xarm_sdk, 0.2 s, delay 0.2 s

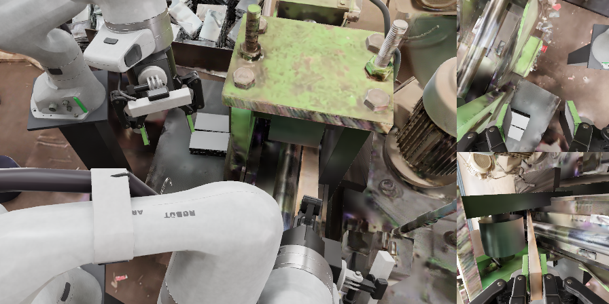R 505 -291 377, 36 67 -65, -25 -60 -76, 15. L 294 -125 409, 6 -34 -94, -98 -18 0, 74. Camera 347 -490 974, 7 48 -87, 99 -14 0
right.set_servo_cartesian([504.9, -290.8, 376.9, -130.7, -2.8, -26.0])
right.set_gripper_position(144)
left.set_servo_cartesian([294.3, -124.8, 409.0, 179.9, -20.0, -79.9])
left.set_gripper_position(720)

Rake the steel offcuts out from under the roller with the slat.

right.set_servo_cartesian([497.4, -305.9, 373.0, -132.2, -2.3, -26.4])
right.set_gripper_position(4)
left.set_servo_cartesian([294.4, -124.8, 408.8, 180.0, -20.0, -79.8])
left.set_gripper_position(726)
